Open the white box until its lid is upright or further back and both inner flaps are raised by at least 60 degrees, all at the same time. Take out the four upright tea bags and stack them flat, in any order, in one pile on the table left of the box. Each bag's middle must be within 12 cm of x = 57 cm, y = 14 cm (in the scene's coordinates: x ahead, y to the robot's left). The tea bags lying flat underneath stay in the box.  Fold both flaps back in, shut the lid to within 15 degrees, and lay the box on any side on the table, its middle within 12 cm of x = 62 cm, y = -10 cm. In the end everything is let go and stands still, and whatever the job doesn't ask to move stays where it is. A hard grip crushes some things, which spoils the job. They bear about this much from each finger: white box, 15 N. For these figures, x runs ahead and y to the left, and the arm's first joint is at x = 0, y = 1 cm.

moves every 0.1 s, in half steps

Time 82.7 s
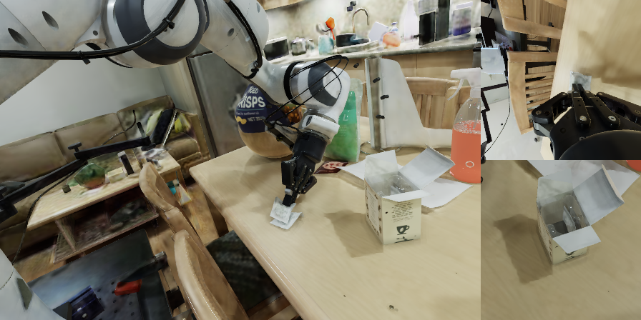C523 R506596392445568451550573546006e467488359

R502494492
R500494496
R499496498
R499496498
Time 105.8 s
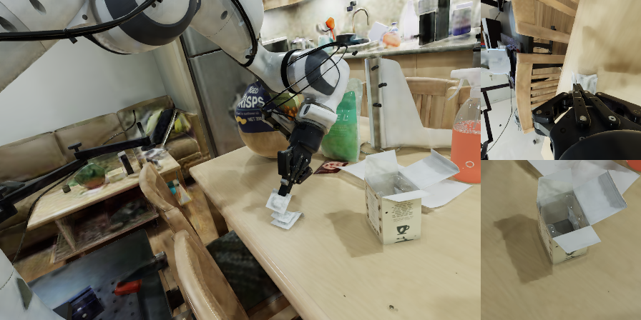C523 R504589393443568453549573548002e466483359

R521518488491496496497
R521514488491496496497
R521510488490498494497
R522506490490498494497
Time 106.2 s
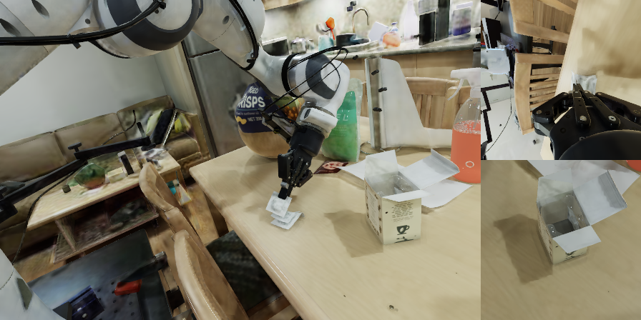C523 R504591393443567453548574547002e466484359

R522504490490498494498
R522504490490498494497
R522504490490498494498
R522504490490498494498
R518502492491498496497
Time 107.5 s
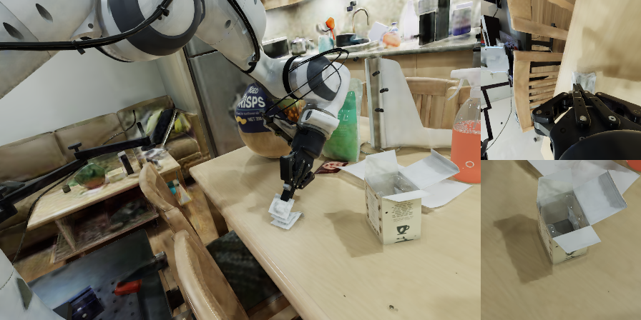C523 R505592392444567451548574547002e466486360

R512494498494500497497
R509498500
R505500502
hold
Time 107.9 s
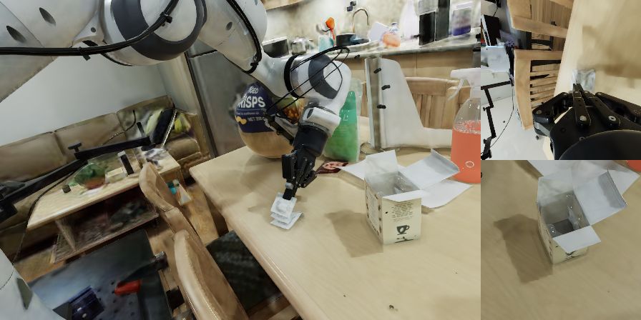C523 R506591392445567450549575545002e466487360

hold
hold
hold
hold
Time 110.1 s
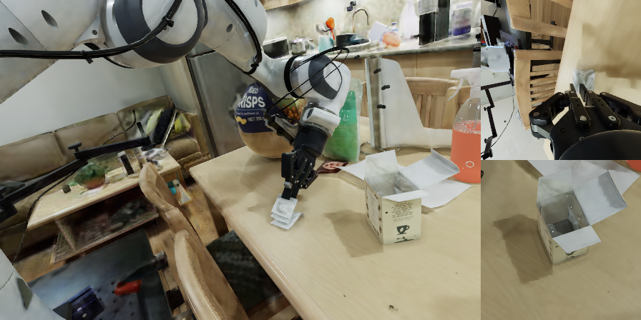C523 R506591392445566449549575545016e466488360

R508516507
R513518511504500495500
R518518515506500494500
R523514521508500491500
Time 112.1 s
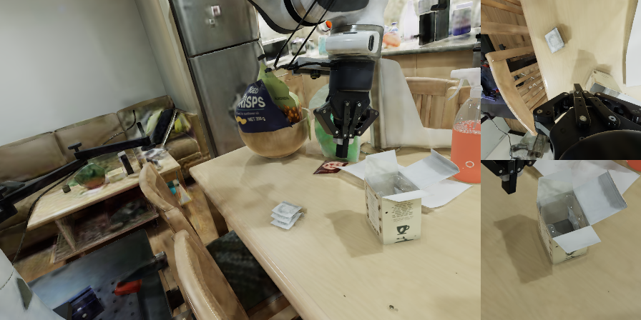C523 R536562374475595483593529522000e456446339

R534482471518530474500
R549492477518530471500
R544496484516526475500
R549498481517526477500
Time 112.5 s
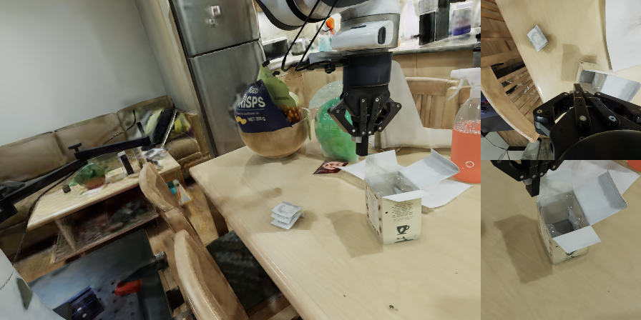C523 R544561370486598490598516512000e454442336

R550496483517524477500
R549496486517524477500
R539496487514520480500
R524504493513514486500
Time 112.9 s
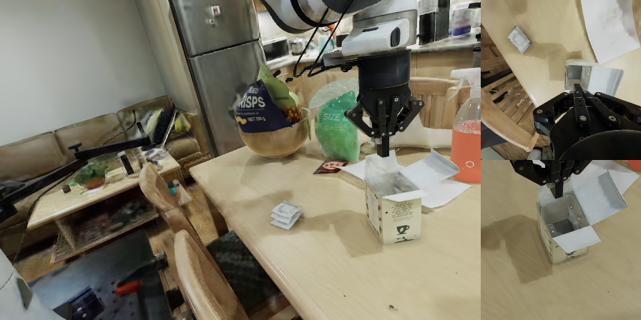C523 R552562367495600495600506503000e455442334

R512510498510510490500
R507514501509508492500
R507516501508508493500
R507516501509506495500
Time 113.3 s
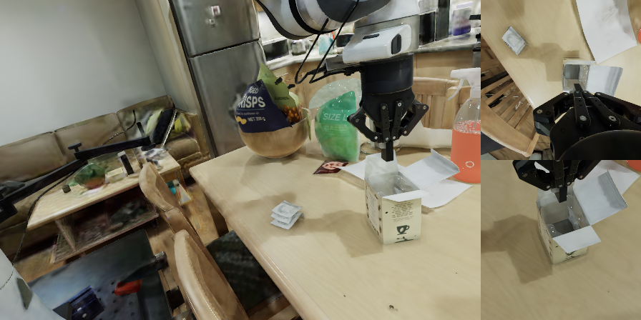C523 R552564366497600496600503501000e455442334

R510518501509506495500
R512520500509506495500
R513520502508506493500
R511516503508504493500
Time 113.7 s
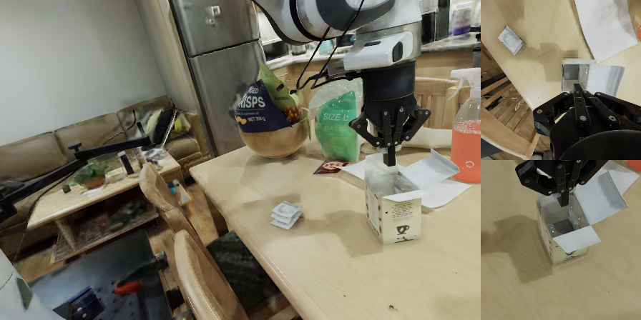C523 R553567365498600497600502500000e456443334

R509510504507504496500
R507506505507504496500
R507502505507504496500
R507502505507504496500
R507502505507504496500
R507502505507504496500
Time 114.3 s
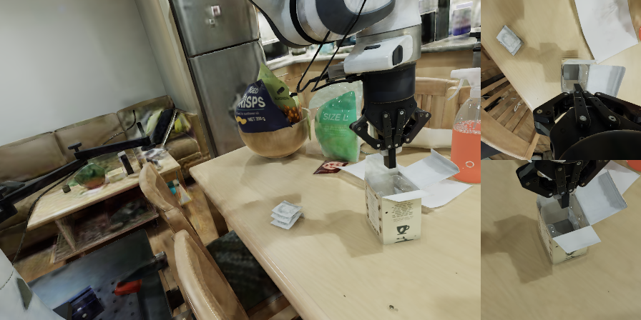C523 R553567365499600497600501500000e456443334

R507502505507504496500
R505502502505502497500
hold
hold
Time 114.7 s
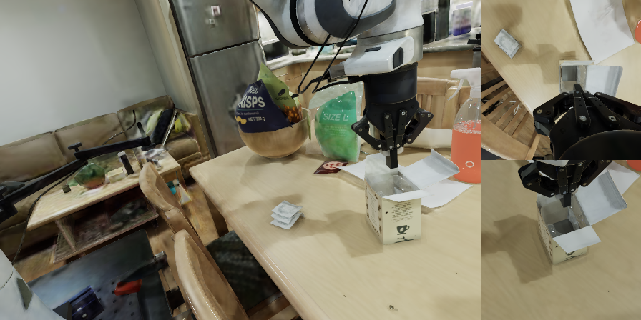C523 R554568365500600499600500498000e456443334

hold
hold
hold
R498524501
R496548500
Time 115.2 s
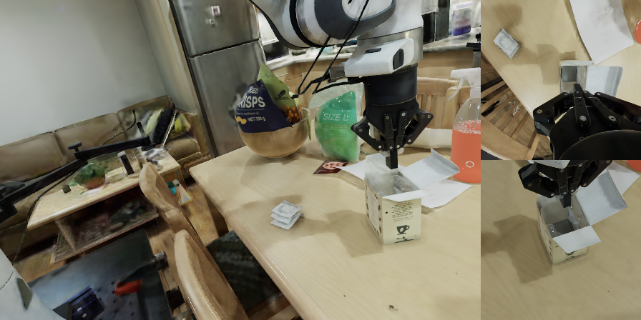C523 R554569365500600500600500498000e457443334

R496564500
R496570500
R497552504
R498540505
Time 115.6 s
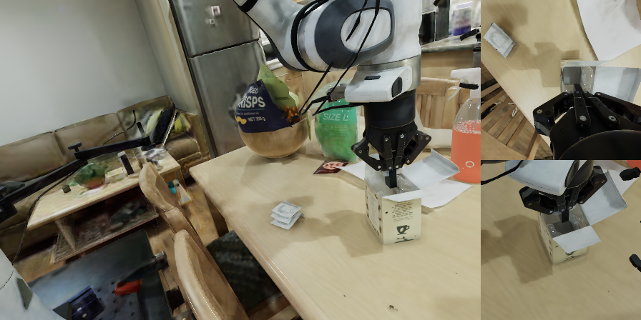C523 R553578364500600499600500498000e459446335

R499530507
R500520509
R499520510
R499520510
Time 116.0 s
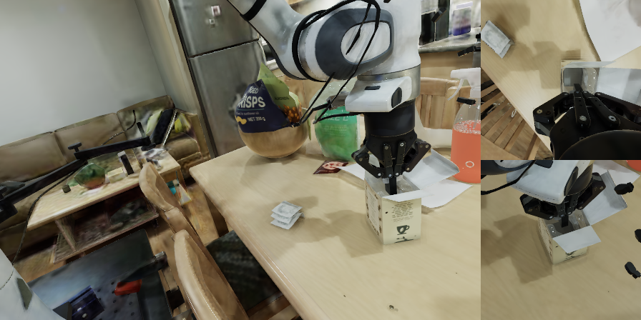C523 R553581364500600499600500498000e460448336

R498522508
R498524508
R498524508
R496524509
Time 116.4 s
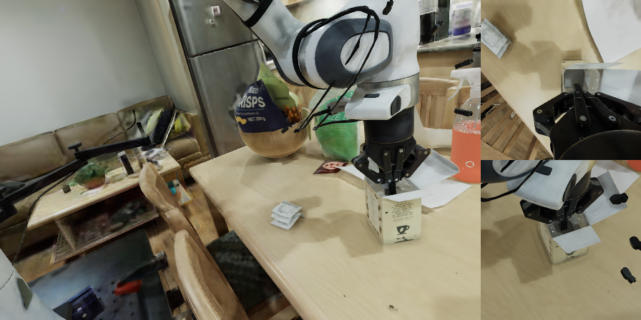C523 R553584364500600499600500498000e461449337

R498520508
R498514508
R499508510
R499504510
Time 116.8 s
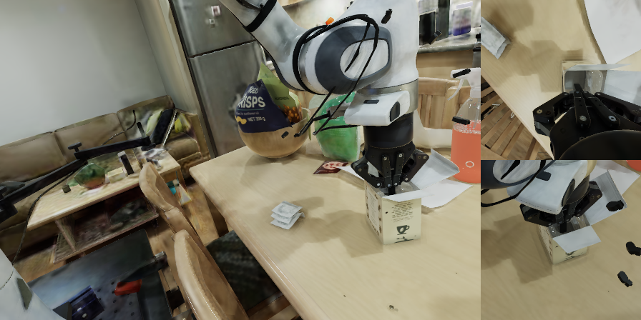C523 R552586364500600499600500498000e462450337

R500504509
R500504509
R500504509
R499504507
R499504507
R499502507
R501502506
R501502506
R501502506
R501502506
R500502504
R502502503
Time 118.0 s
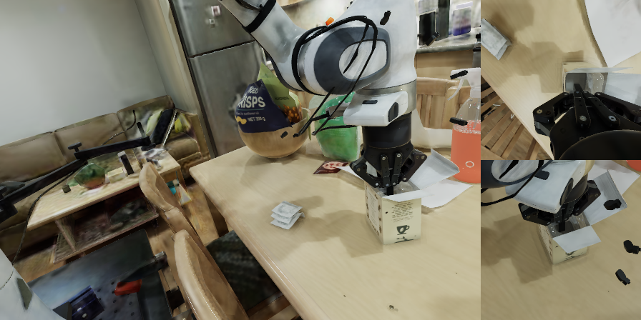C523 R552586365500600499600500498000e462450337

hold
hold
hold
hold
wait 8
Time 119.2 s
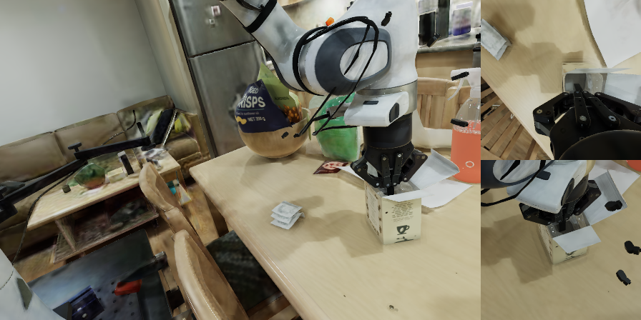C523 R552586365500600500600500499000e462450337

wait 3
R494500501500492500500
R490502503501488497500
R483502503500490488500
R477502499500492479500
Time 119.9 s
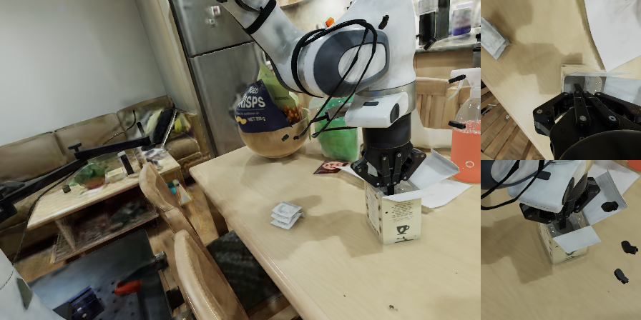C523 R553587367503600501600497502000e462450337

R467502494499496473500
R456494491498496469500
R447494488497498470500
R442498487497500470500
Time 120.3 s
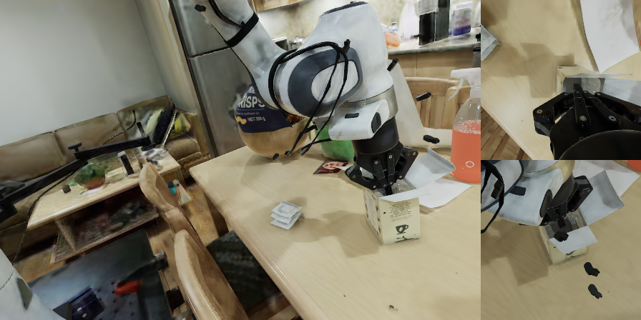C523 R553586367520598503598480504000e459448338

R441500485496500472500
R441502485495502475500
R446506485496502481500
R447506484496502481500
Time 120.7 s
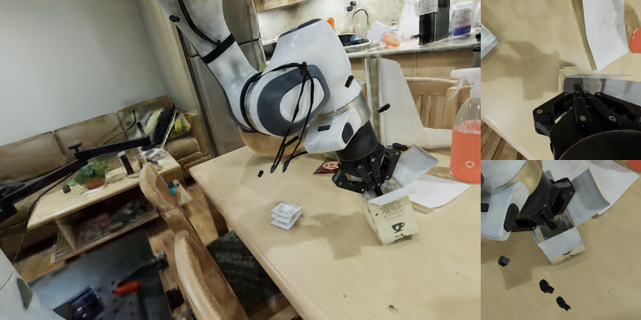C523 R549586367532595503595468504000e455445342

R452506484496502481500
R456506483497502483500
R466506485497502490500
R476504486497502495500
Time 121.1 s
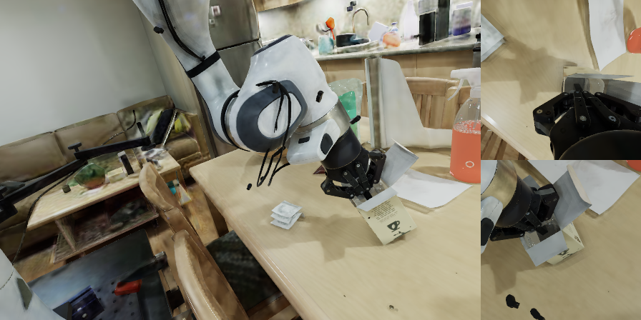C523 R545587367539592503592461505000e451445346

R486500487
R491498489
R491498492
R489498492
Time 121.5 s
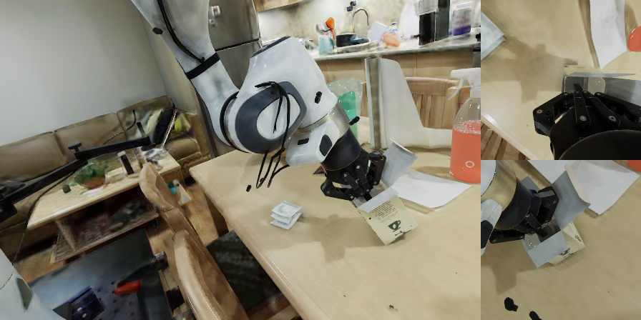C523 R545587366540592502592460504000e451445346

R490498494
R490498494
R490498494
R490498494
R490498494
R488498495
R489498497
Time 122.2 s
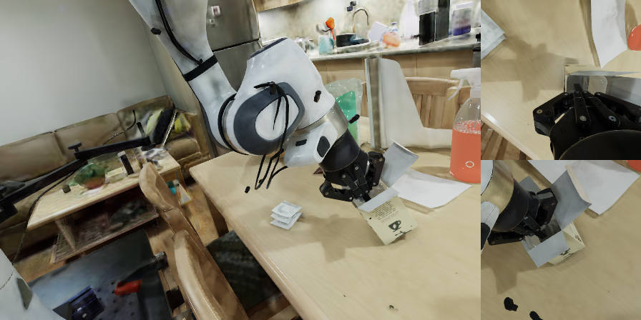C523 R544587365540592501591460504000e451445347

R493498499
R497496499
R498496501
R500496500
R498496501
R498496501
R498496501
R498496501
R498496501
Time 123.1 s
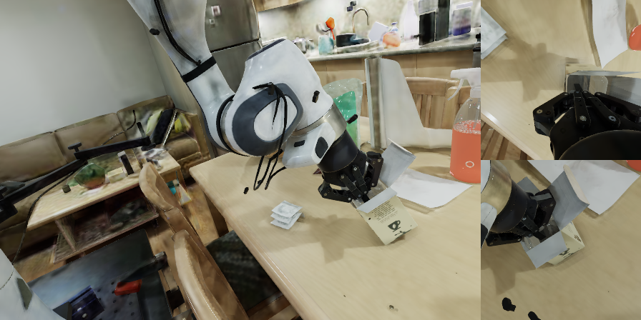C523 R543587365540591501591460504000e450445347

R498496501
R497496499
R497496499
R506494499500500512500
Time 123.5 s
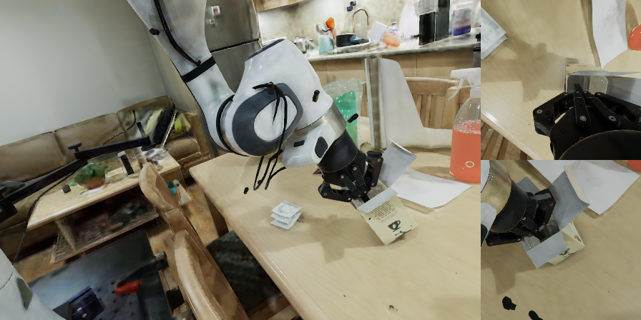C523 R543587365540591501591460504000e451445347

R516492500500500525500
R523490501500500537500
R534482504499498544500
R539478503500496546500
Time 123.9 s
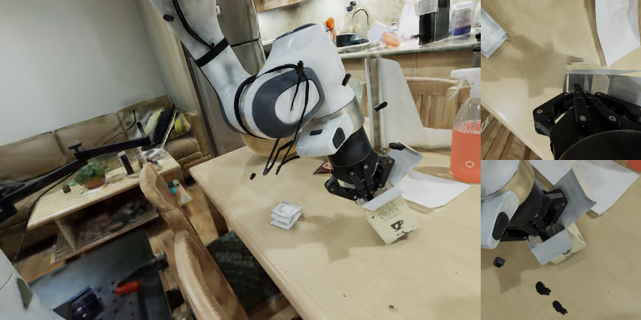C523 R546587364526597499597474503000e454445341

R539482508500496546500
R532482512501496543500
R528482517503496537500
R524484519505496529500
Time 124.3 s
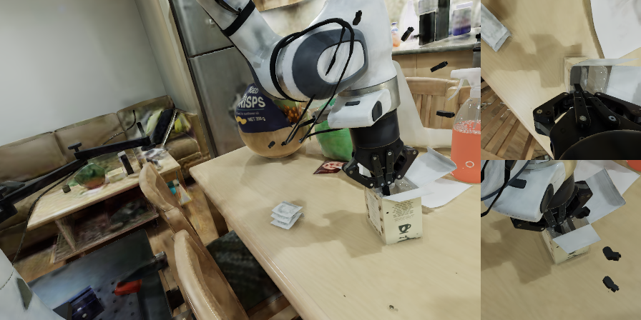C523 R550583363509600497600492503000e458445337

R522484519507498524500
R521492520507498517500
R519496521507496512500
R519500521509496511500
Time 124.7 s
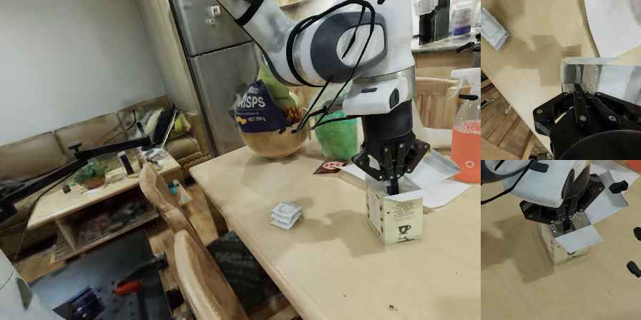C523 R553581362504600496600496503000e459447336

R513502523509496511500
R509502520508498509515
R505502520508498509515
R500502521509498508513
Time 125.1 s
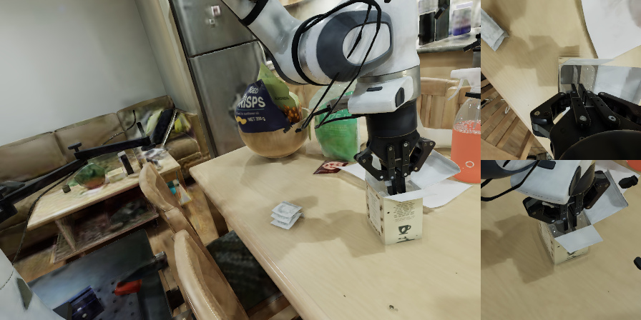C523 R555581363504600496600496503013e460448336

R499500519509498508500
R499500519509498508500
R499500519508496509500
R499500519508496509500
R499500519508496509500
R499500519508498509500
R497500520509498508500
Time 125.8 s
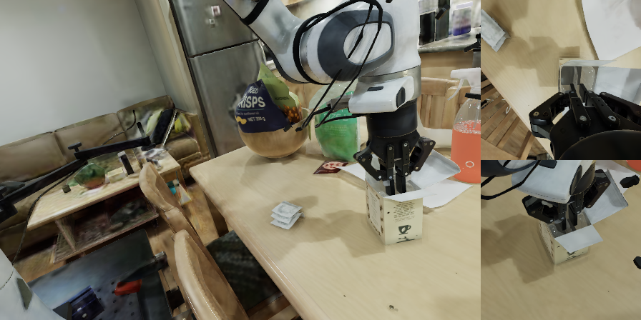C523 R555581363503600497600498503015e461448336

R500500516508498507500
R500502512506498506500
R500502512506498506500
R500500512506498506500
R498500513506498506500
R498500513506498506500
R498500513506498506500
R498500513506498506500
